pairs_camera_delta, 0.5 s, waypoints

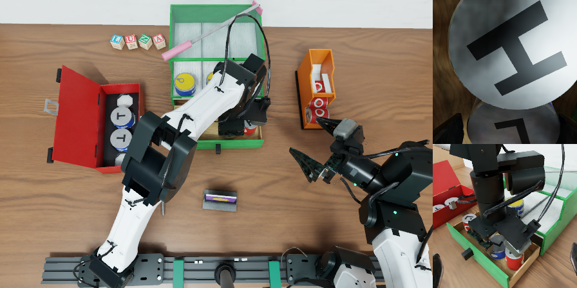R 193 -15 591, -73 -57 39, 67 -70 25, 94. L 36 -58 805, -2 30 95, 3 95 -30, 69. Camera 785, 3 -32 -95

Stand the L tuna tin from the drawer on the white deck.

R: position x=+0 y=+0 z=+0 rotation rx=-0.1 ry=+0.0 rz=+0.0 grip=+1 | L: position x=+1 y=+4 z=+7 rotation rx=-1.2 ry=-0.3 rz=+0.1 grip=-1
